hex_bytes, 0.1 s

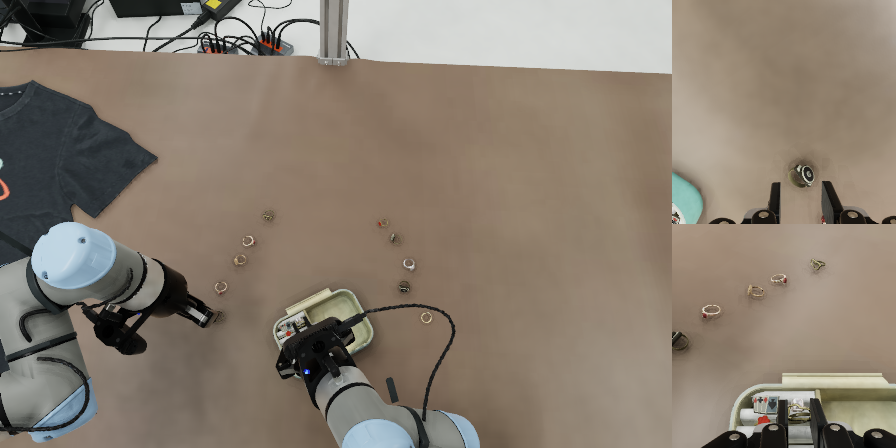R -37 793 153, -33 70 63, 88 -1 47, 18. L -208 798 179, 28 96 -2, -80 25 54, 31. Camera 844, 2 92 40, 100 -3 0

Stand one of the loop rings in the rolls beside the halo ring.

800800800800800800FF3800800800800800800A5B
